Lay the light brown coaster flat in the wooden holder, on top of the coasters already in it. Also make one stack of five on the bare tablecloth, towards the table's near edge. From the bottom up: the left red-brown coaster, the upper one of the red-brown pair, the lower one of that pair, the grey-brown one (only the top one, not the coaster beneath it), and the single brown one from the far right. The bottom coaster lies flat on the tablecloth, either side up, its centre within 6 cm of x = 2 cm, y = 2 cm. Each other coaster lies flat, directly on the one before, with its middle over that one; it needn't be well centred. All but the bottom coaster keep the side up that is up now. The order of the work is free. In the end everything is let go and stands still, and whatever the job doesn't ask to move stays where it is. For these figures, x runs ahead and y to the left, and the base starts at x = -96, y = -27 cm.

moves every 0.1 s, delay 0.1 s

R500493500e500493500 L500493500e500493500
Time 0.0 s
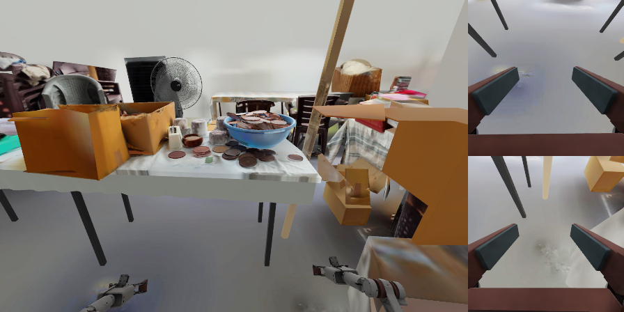C524 R599700402500569572600497502079e605655256 L400706388500566575600498502079e396658239 E500524

R496488499e499486500 L499486498e499486499
R497484499e499482500 L499482498e499482499
R498483499e500482500 L499482499e499482499
R498483499e500483499 L499482500e500482500
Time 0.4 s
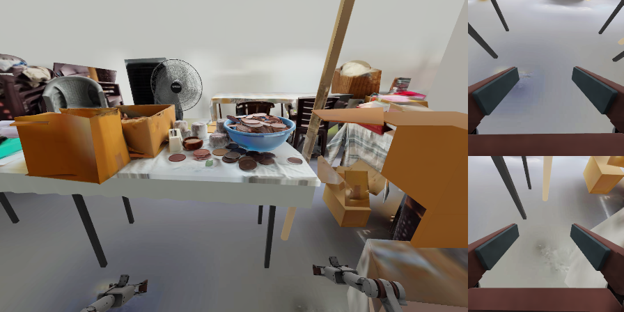C525 R599705400500569572600497502079e605660255 L401711387500566575600498502079e397662238 E500524

R498484499e499483499 L500482500e500482500
R498484499e499483500 L500483499e499482499
R498484499e500482500 L500483500e500482500
R498483499e500482500 L499482500e500482500
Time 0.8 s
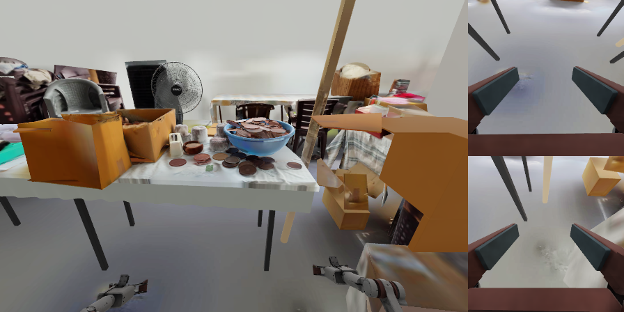C524 R597698401501569572600497502079e603653256 L399704388500566575600498502079e394655240 E500524

R498483499e499483500 L499482500e500482500
R497484499e499483500 L500482500e500483500
R497484499e500483500 L500482499e499482500
R498483499e500482500 L500482499e499482499
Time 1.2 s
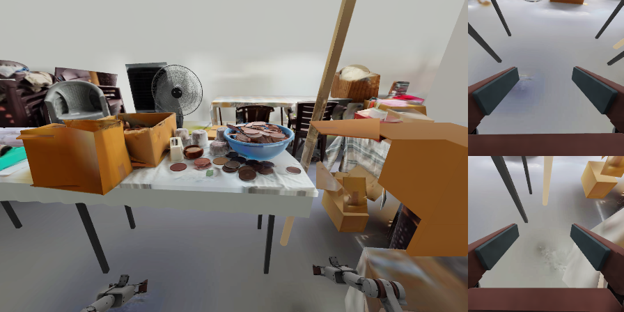C525 R598699400501569572600497501079e602655255 L399705389501566575600498501079e393657240 E500524

R498483499e499482500 L499483500e500482500
R498484499e499483500 L499482500e500482500
R498484499e500483500 L500482500e500483500
R498483499e500482500 L500482500e500482500
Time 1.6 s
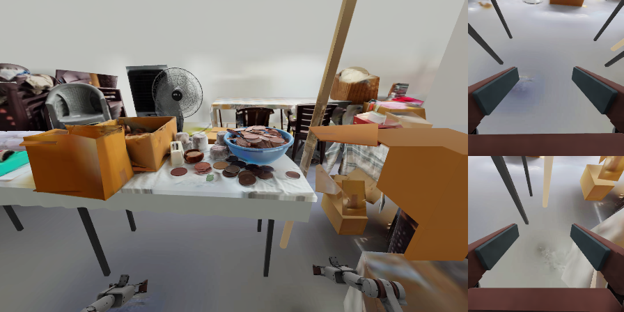C525 R602702403500569572600497502079e608658258 L403708390500566575600498502079e399660241 E500524

R498483500e499482500 L500482500e500482500
R498483500e499482500 L500482500e500482500
R498484499e500483500 L499483499e500482499
R498484499e500483499 L499483499e499483499
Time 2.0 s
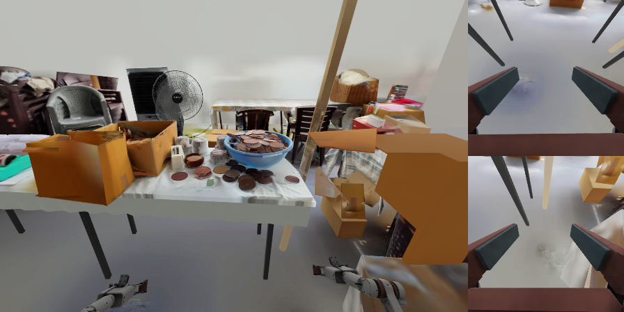C525 R593700399502569572600497500079e596656253 L394706389501566575600498500079e387658241 E500524

R497484499e499483500 L500482500e499482500
R497483499e499482500 L500482500e500482500
R498483499e500482500 L500482500e500482500
R498484499e500483500 L500482500e500482500
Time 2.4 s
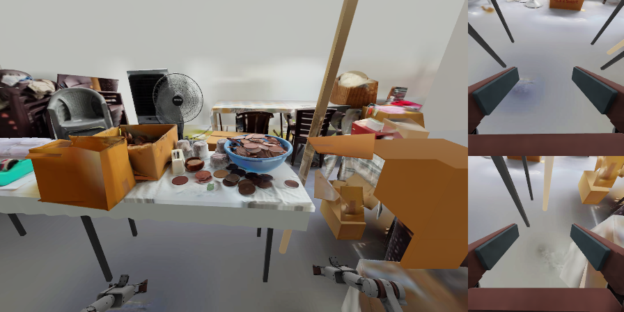C525 R601700402500569572600497502079e607656256 L402706387499566575600498503079e399658239 E500524

R498483499e499483500 L500482500e500482500
R498483499e499483500 L500483500e500482500
R498484499e500482500 L500483500e500482500
R498484499e500482500 L500482500e500482500
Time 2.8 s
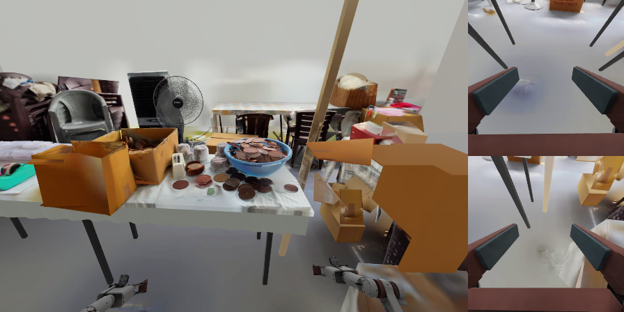C525 R597700403500569572600497503079e603656257 L398706388499566575600498503079e395658239 E500524

R498483499e499483500 L500482500e500483500
R497483500e499483500 L500482500e500483500
R497484500e500482500 L500482500e500482500
R498484499e500482499 L499482500e500482500
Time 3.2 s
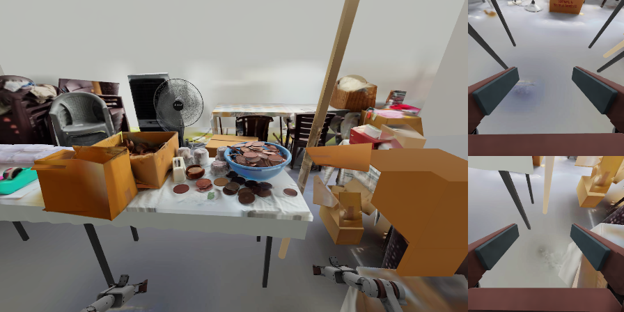C524 R601702402500569572600497503079e608658257 L402708387499566575600498503079e399660238 E500524

R498483499e499483499 L499483500e500482500
R498483499e499483500 L500483500e500482500
R498484499e500482500 L500482499e500482500
R498484499e500482500 L500482499e499482499
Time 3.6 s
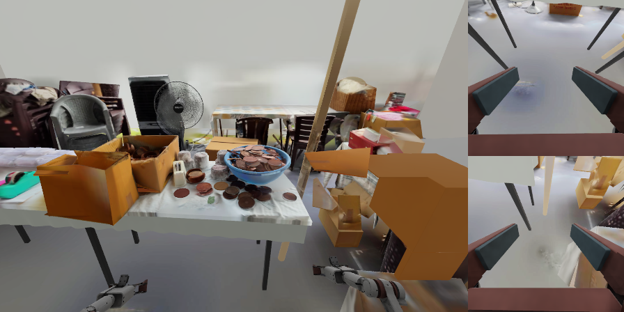C524 R599701404501569572600497502079e604657259 L400707391500566575600498502079e395659242 E500524

R498483499e499483500 L500482500e499482500
R498483499e499483500 L500482500e500483500
R497484499e500483500 L500482500e500482500
R498484499e500482500 L500483500e500482500
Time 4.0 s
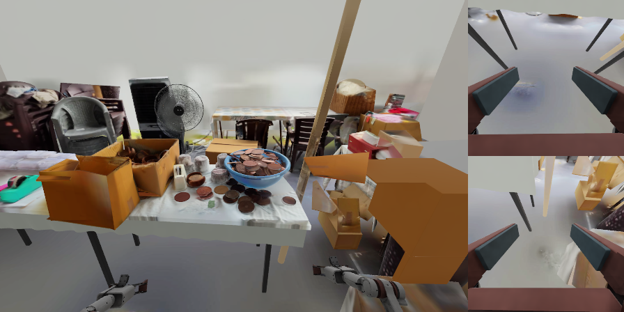C525 R601701404500569572600497503079e608656259 L402707389499566575600498503079e399658240 E500524

R498483499e500482500 L499483500e500482500
R498485499e499483500 L500483500e500483500
R498492499e499491500 L500490500e500490500
R498498499e500497500 L500497500e500497500
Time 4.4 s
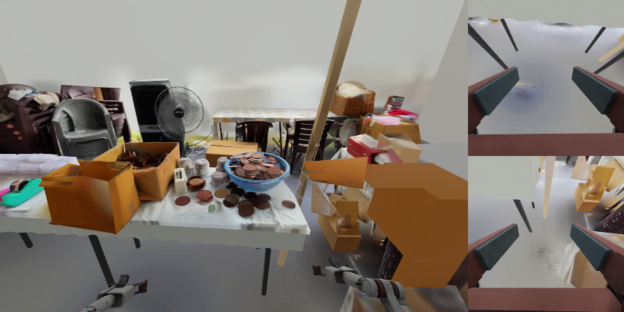C525 R596703402500569572600497503079e603659257 L397709387499566575600498503079e394661238 E500524

R498500499e500500500 Le500500500
R498500499e499500500 Le500500500
R497501499e499500500 Le500500500
R497501499
R498501500
hold
R498501499
R498500499
R498500499
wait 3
R500486489493501501500
R502472478487502501500
R505458473483502501500
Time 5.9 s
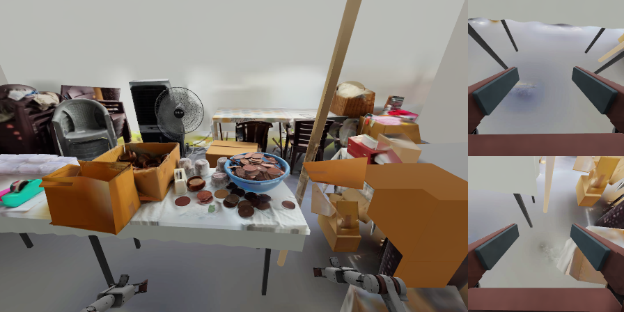C525 R598701399500575566600498502079e605658261 L400709390500566575600498502079e396661241 E500524

R506453467480503501500
R506451466480503501500
R506453464479503501500
R506456461477504501500
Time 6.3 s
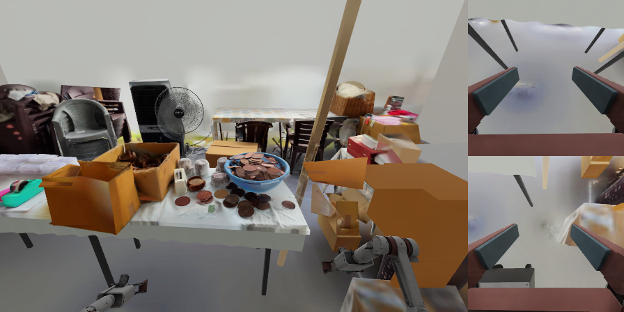C525 R599683382500593537600500498079e605653277 L400709390500566575600498502079e396661241 E500524

R506457460477504501500
R505465463480503502500
R505471469483502501500
R503484485491501500500
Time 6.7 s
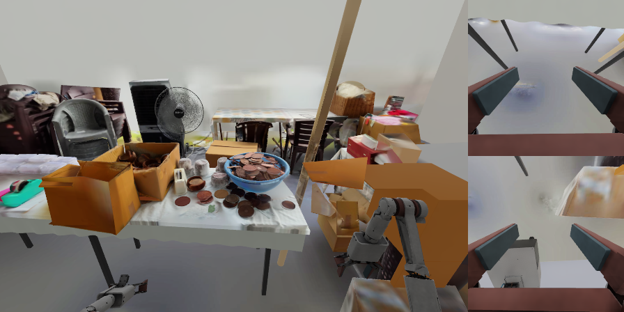C525 R602666364500600505600500493079e607644295 L400709390500566575600498502079e396661241 E500524

R500495499
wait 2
B505501505
B510503509
B514504511
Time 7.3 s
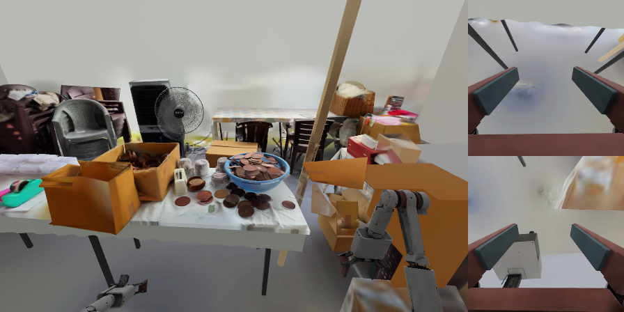C525 R603663363500600501600500492079e608641299 L400709390500566575600498502079e396661241 E500524

B518505514
B519506514
B519506515
B519507515
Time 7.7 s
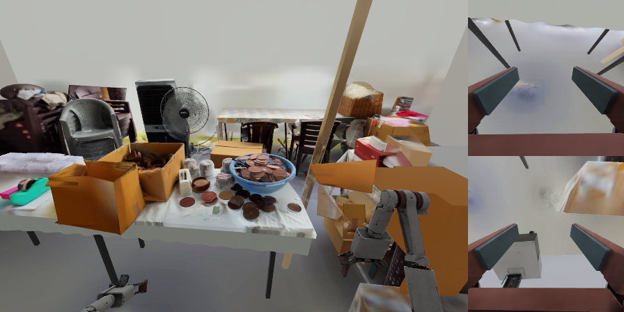C525 R600663360500600501600500491079e606640295 L397709388500566575600498502079e393660239 E500524

B519507515
B519507515
B519506515
B519506515
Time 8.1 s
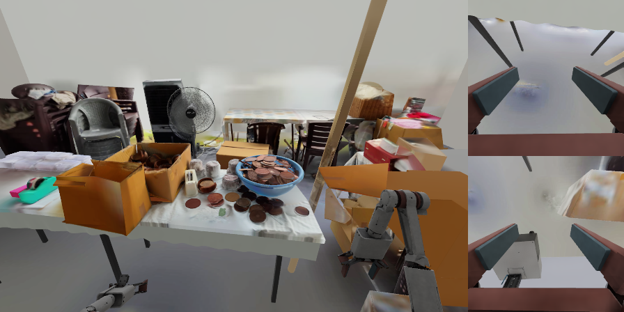C525 R602665362500600501600500492079e607643297 L398711387499566575600498503079e395663238 E500524

B519506515
B519506515
B519507515
B519507515
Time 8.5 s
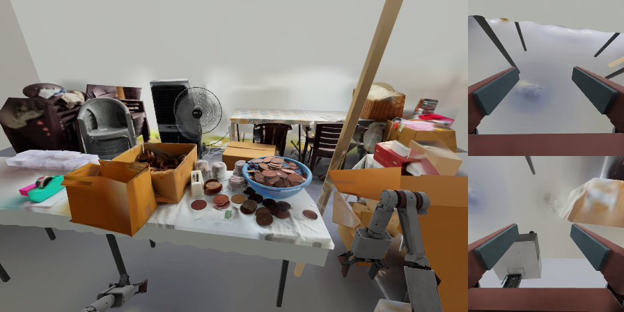C525 R600663363500600501600500493079e606641299 L397709388499566575600498503079e395661239 E500524

B519507515
B519506515
B519506514
B519506514
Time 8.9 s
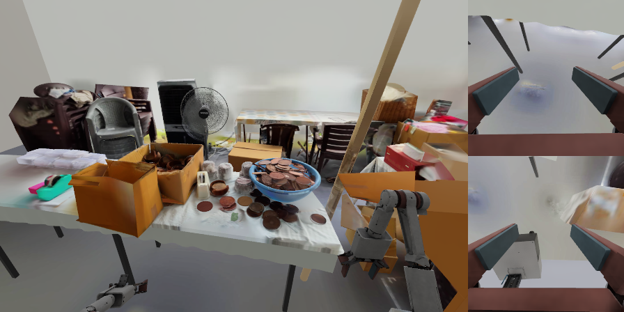C525 R603661363500600501600500491079e608639298 L400707390500566575600498502079e395659242 E500524

B519506515
B519507515
B519507515
B519507515
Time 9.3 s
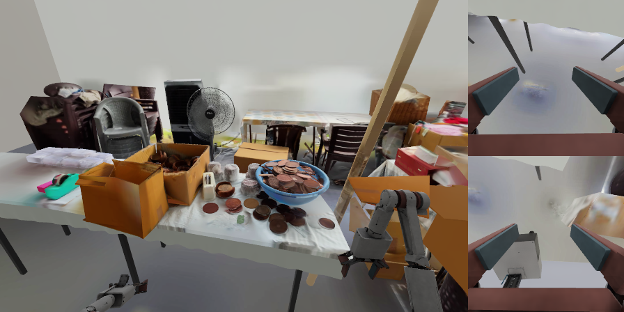C525 R602663363500600501600500492079e608640298 L399708389499566575600498503079e396660240 E500524

B520506515
B520506515
B520506515
B519506515
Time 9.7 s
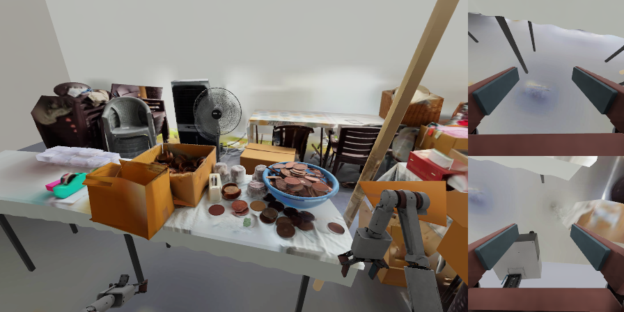C524 R603661363500600501600500492079e609639298 L400707388499566575600498503079e397659239 E500524

B519506515
B519506515
B519506515
B519507515
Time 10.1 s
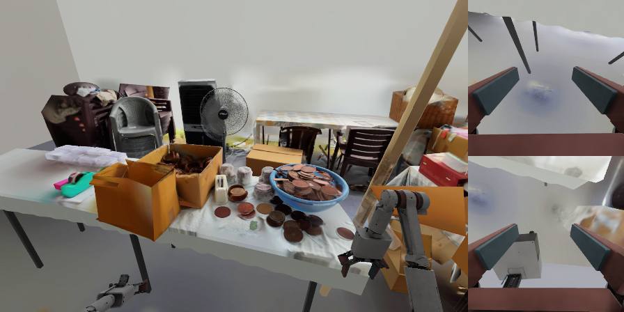C525 R602663364500600501600500492079e607641299 L399709390500566575600498502079e395661241 E500524

B519507515
B519507514
B520506515
B520506515
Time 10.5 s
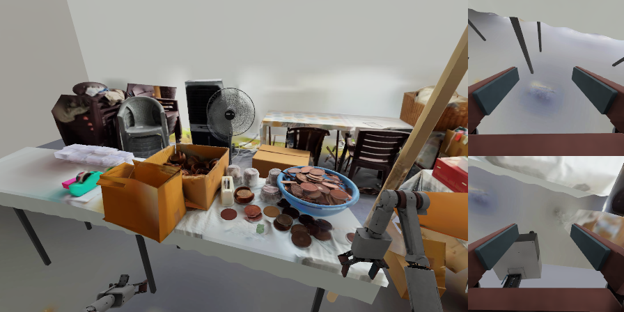C525 R603663364500600501600500492079e609641299 L400709391500566575600498502079e396661242 E500524

B520506515
B519506515
B519506515
B519506515
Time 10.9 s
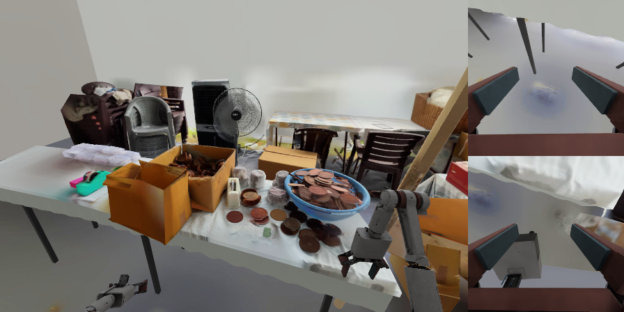C525 R601664361500600501600500491079e606642296 L398710389500566575600498501079e393662240 E500524

B519506515
B519506515
B519506515
B519506514
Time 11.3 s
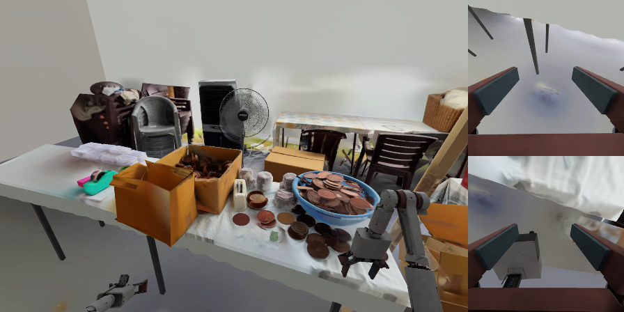C525 R601665360500600501600500492079e607642295 L398711387500566575600498502079e394662238 E500524

B520506514
B520506515
B520506515
B520506515
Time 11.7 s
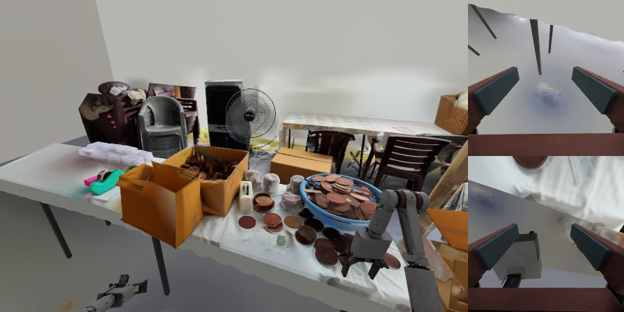C524 R603660364500600501600500492079e609637300 L400705391500566575600498502079e396657242 E500524

B519506515
B519506515
B519506515
B519506515
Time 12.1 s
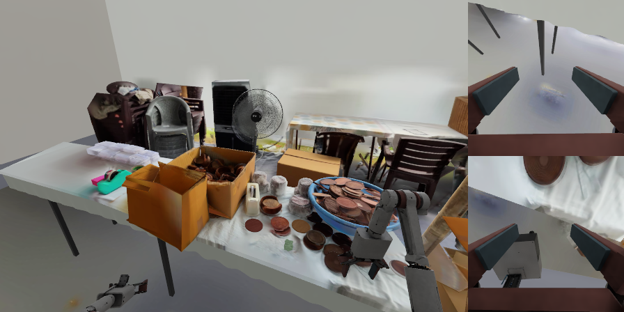C525 R604664362500600501600500492079e610642297 L401710387499566575600498503079e398662238 E500524

B520506515
B520506515
B520506515
B520506515
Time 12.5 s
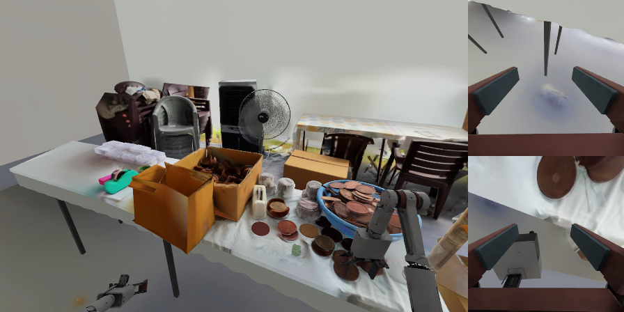C524 R602660364500600501600500492079e608638299 L399706390499566575600498503079e396658241 E500524

B519506515
B519506515
B519506515
B519506515
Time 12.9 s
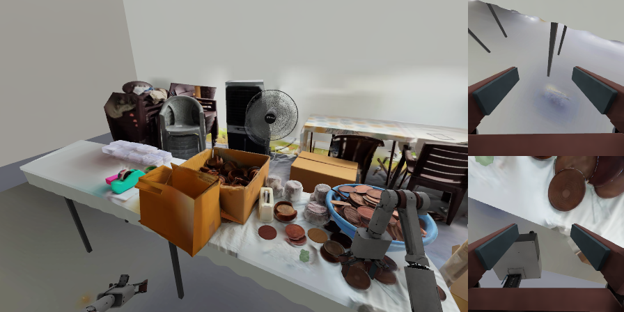C525 R604663361500600501600500493079e610641296 L401709386499566575600498503079e398661237 E500524

B520506514
B520506514
B520506515
B519506515
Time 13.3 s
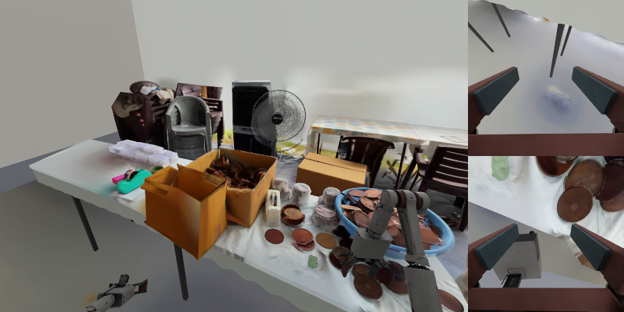C525 R601664359500600501600500492079e607642294 L398710386500566575600498502079e394662237 E500524

B519506515
B519506515
B519506515
B520506515
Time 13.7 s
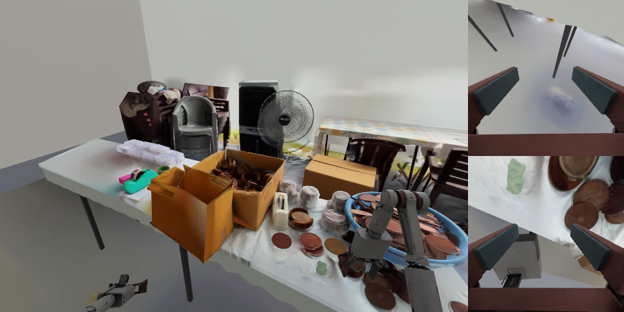C525 R602663362500600501600500492079e608640297 L399709388500566575600498502079e395660240 E500524

B520506515
B520506515
B520506514
B520506514
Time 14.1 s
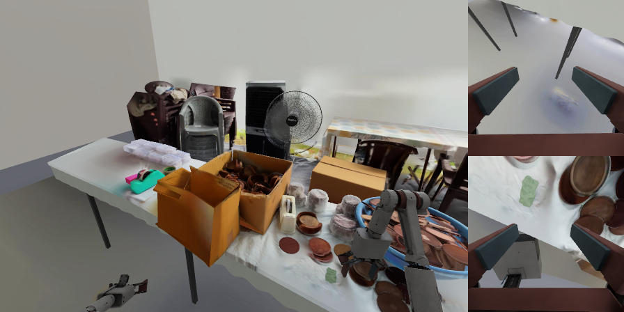C524 R603660364500600501600500492079e608637299 L399706389499566575600498503079e397657241 E500524

B519506515
B519506515
B519506515
B519505515
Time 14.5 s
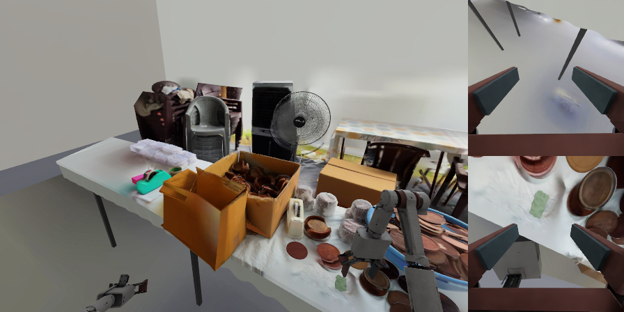C525 R603662362500600501600500491079e608640297 L400708389500566575600498502079e395660240 E500524

B520505515
B520505515
B520506515
B520506515
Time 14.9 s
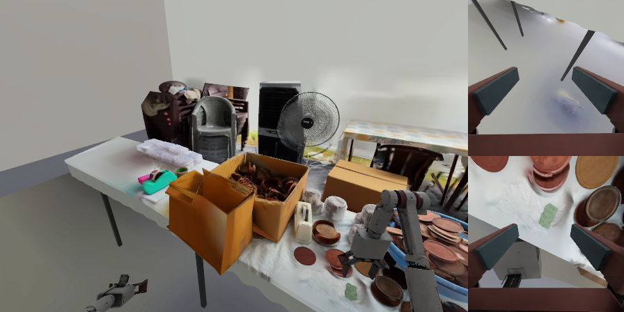C525 R602662360500600501600500491079e607640295 L399708389500566575600498501079e394660241 E500524

B520506515
B519506515
B519506515
B519506515
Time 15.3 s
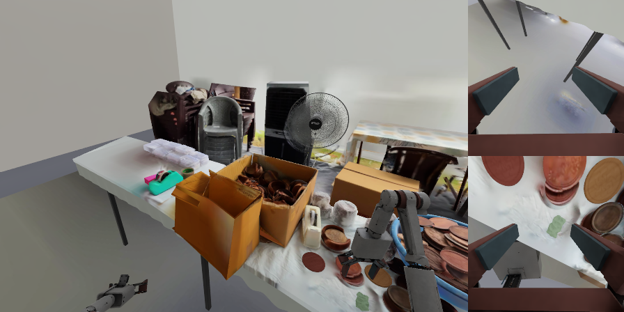C525 R600663361500600501600500493079e606640296 L397708386499566575600498503079e395660237 E500524

B520505515
B520505515
B520505514
B520505515
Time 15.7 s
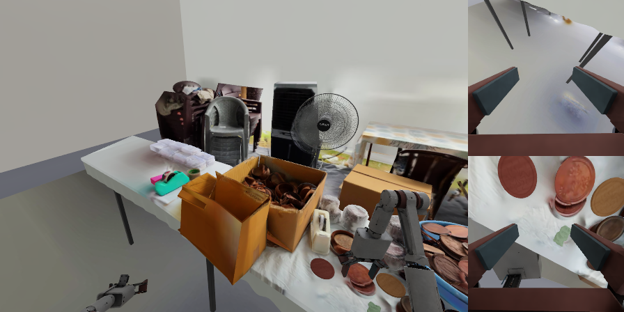C525 R602664362500600501600500491079e607642297 L399710389500566575600498502079e394662240 E500524

B520506515
B519506515
B519506515
B519506515
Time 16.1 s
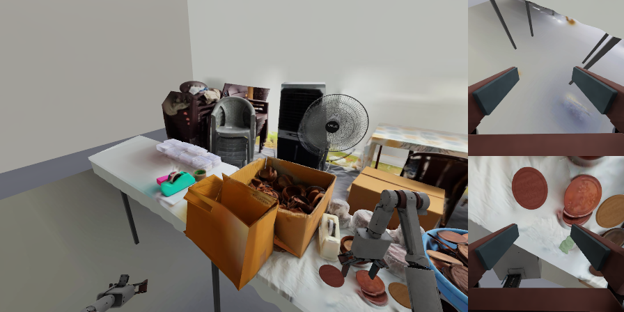C525 R602662362500600501600500492079e607640297 L399708388500566575600498502079e395660240 E500524

B520505515
B520505515
B520505515
B520505515
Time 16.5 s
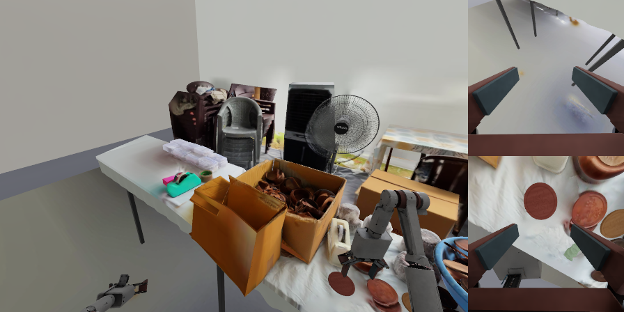C526 R605662357500600501600500491079e610640292 L402708384500566575600498502079e397660236 E500524

B520506515
B515504511
B510503506
B505501503
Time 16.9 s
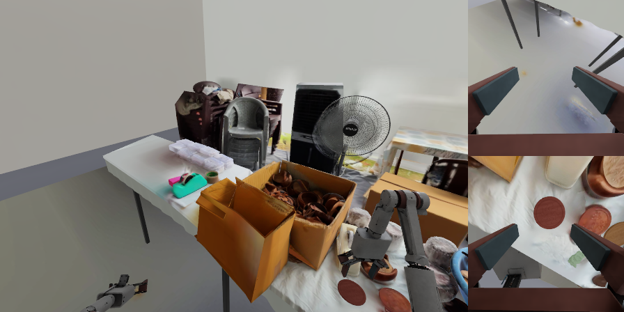C525 R602664358500600501600500492079e607642293 L399710385500566575600498502079e395662236 E500524

hold
hold
hold
E200598
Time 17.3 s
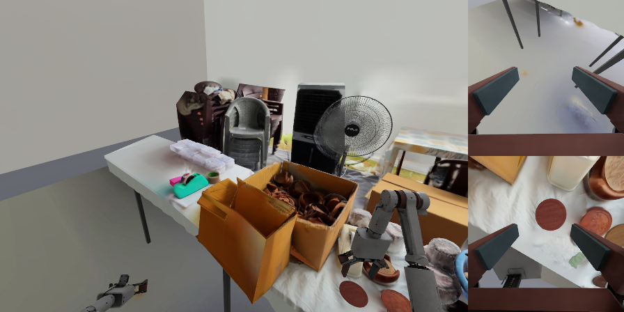C524 R599659363500600501599500490079e603637298 L396705393501566575600498500079e390657244 E495527

E200598
E246552
E317511
E388500
